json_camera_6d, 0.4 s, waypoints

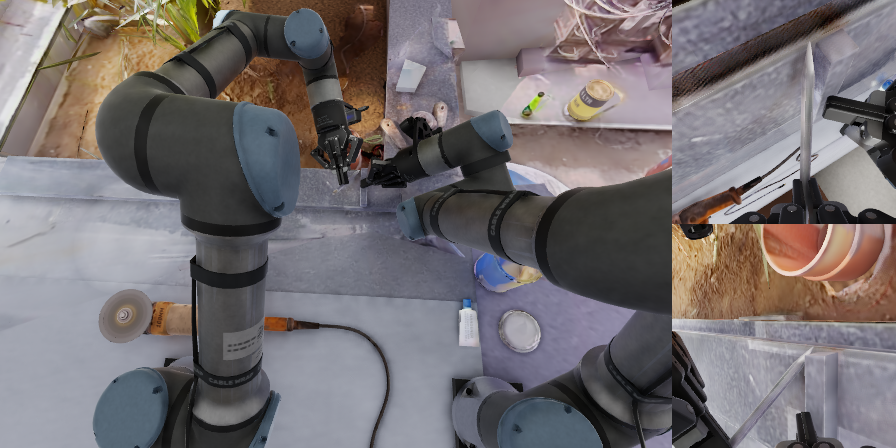R 70 -99 803, -70 22 68, 72 28 64, 0. L 17 -103 766, 21 97 8, 85 -15 -50, 7. Camera 780, -2 -36 -93
{"right": {"position": [0.070, -0.099, 0.803], "rotation": [0.055, -0.934, 0.353, 0.716, 0.283, 0.638], "gripper": 0.000}, "left": {"position": [0.017, -0.103, 0.766], "rotation": [0.473, -0.176, 0.864, 0.855, -0.147, -0.498], "gripper": 0.007}}

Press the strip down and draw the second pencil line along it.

{"right": {"position": [0.071, -0.105, 0.787], "rotation": [0.056, -0.933, 0.357, 0.720, 0.285, 0.633], "gripper": 0.000}, "left": {"position": [0.007, -0.110, 0.752], "rotation": [0.474, -0.179, 0.862, 0.854, -0.146, -0.499], "gripper": 0.000}}
